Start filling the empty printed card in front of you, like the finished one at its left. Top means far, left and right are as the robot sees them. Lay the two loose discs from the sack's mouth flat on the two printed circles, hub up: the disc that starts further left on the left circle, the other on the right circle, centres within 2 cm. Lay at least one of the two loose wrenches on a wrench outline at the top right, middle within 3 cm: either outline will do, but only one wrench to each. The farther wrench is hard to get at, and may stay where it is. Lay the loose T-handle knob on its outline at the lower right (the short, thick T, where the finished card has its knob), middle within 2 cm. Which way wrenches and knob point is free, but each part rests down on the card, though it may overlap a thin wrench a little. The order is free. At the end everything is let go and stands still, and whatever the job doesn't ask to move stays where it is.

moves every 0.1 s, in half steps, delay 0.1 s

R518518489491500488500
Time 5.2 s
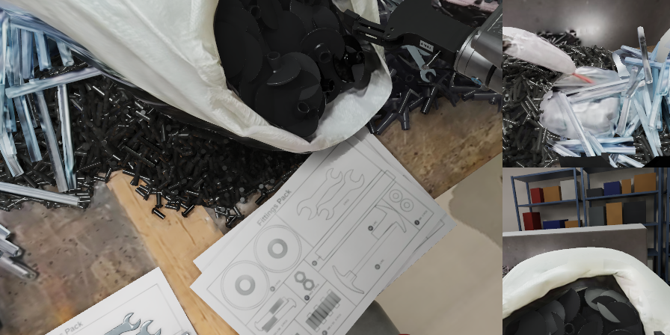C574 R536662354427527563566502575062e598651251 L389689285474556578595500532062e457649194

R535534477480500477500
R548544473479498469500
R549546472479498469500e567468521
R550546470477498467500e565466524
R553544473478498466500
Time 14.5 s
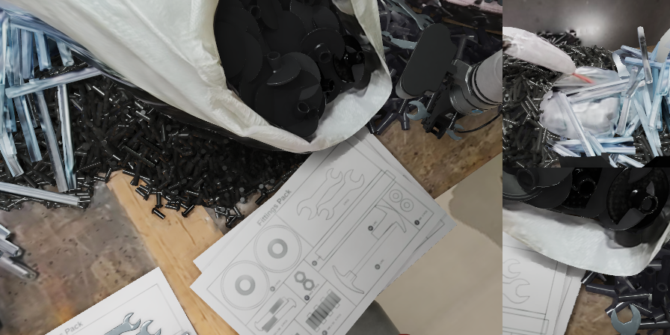C574 R571714332495599516545488588014e610637280 L389689285474556578595500532062e457649194

R455500471497476498490
R457500475498476499490
R448502466498468496490
R453500472498476499490
R454500475498476499490
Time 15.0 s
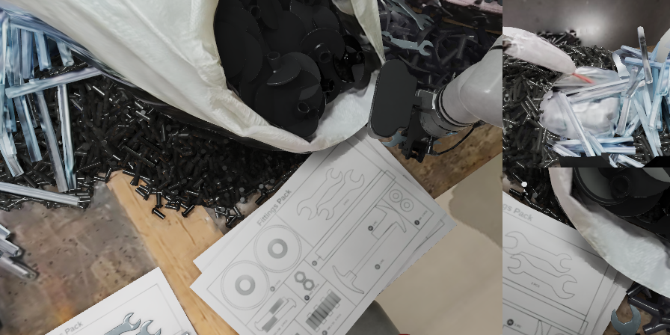C574 R560716323495599511522490597014e606639282 L389689285474556578595500532062e457649194

R449504464497468498490
R452500471498474499490
R455500473498476499490
R447502464497470498490
R453500472498476499490
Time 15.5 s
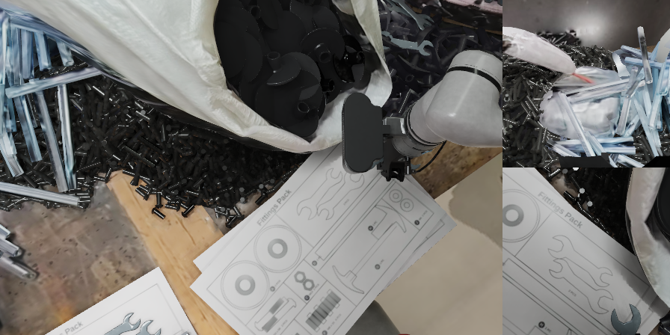C574 R551717314496600507499493600014e600640284 L389689285474556578595500532062e457649194

R455502473498476499490
R451506468497470498490
R456504472497476500490
R466512482498478499490
R471520485497476498490
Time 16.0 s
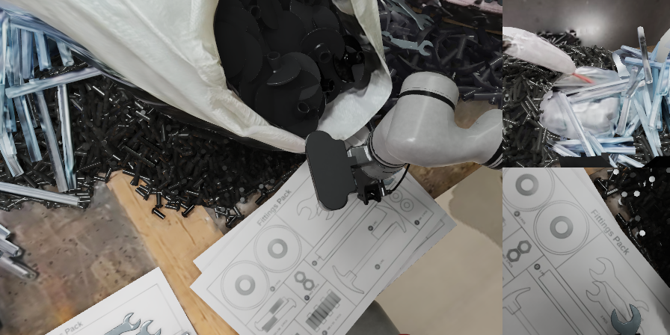C574 R541720306498600503475497597014e592641287 L389689285474556578595500532062e457649194

R468520486498478499490
R478510493500486500490
R484510498500490500490
R489514502499490502490
R488514499499490502490
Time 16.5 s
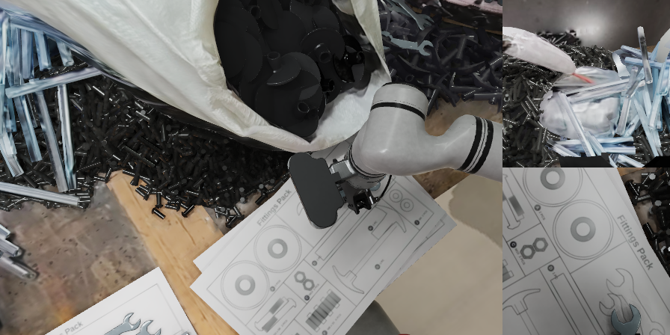C574 R537724304500600501463499593014e588642288 L389689285474556578595500532062e457649194

R490512500500492500490
R487512500500492500490
R488512503502492501490
R489510502500490503490
R492506501499494502490
